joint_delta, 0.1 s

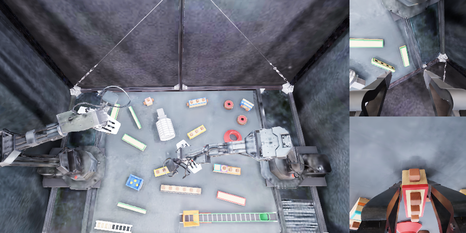R joints -2 30 0 -8 72 -28, 44 -52 18, 13 -21 -97, 86 51 1, 31. L joints 18 -28 25 22 101 -48, 126 330 261, 30 26 -92, 31 88 35, 56. Camera -188 18 1056, 40 2 -92, 0 -100 -2

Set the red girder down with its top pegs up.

R499504500498503498469 L669482514433460633501
